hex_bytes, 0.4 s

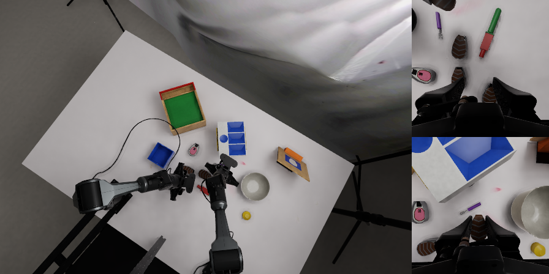R 88 1105 58, 19 94 28, 84 -1 -54, 27. L -96 1118 5, 31 95 -4, -22 3 -98, 59. Camera 1187, 0 98 19, 100 0 0

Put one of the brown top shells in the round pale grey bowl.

83BD047447FD7757F3C207EF519839AE7802275652
